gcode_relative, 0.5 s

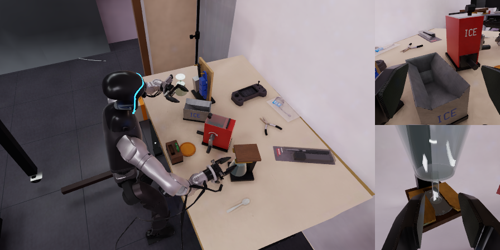R 382 -239 113, 99 11 8, -11 99 3, 38. L 319 200 139, 58 -81 2, -81 -58 -12, 81. Camera 29 -636 965, 23 60 -77, 93 -36 0

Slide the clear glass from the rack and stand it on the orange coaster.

T1 G91 G1 X-0.1 Y0.7 Z0.2 A0.6 B-0.1 C-0.6 S38.3
T2 G91 G1 X0.0 Y0.0 Z0.0 A0.0 B0.0 C0.0 S81.8
